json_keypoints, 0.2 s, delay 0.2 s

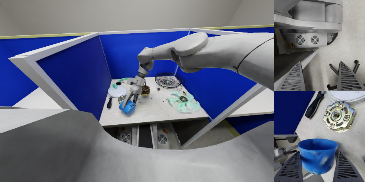R 144 128 64, -43 37 -82, 65 -50 -57, 119. L -179 279 -78, 16 0 -99, -99 0 -16, 119. Base. Head 4 42. Camera -240 28 557, 75 7 -66, 6 -100 -3
{"right": {"points": [196.4, 83.5, 162.4, 98.7, 162.7, 103.7, 189.8, 93.5, 24.2]}, "left": {"points": [-197.7, 278.5, 40.7, -247.2, 279.1, -88.8, -110.2, 278.7, -66.8]}, "base": [0.0, 0.0, 0.000], "head": [0.075, 0.728]}

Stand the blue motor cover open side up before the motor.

{"right": {"points": [196.4, 84.5, 163.0, 99.1, 163.7, 104.3, 189.4, 95.1, 25.0]}, "left": {"points": [-197.6, 278.3, 40.8, -247.0, 278.9, -88.7, -110.1, 278.5, -66.6]}, "base": [-0.3, -0.1, 0.000]}
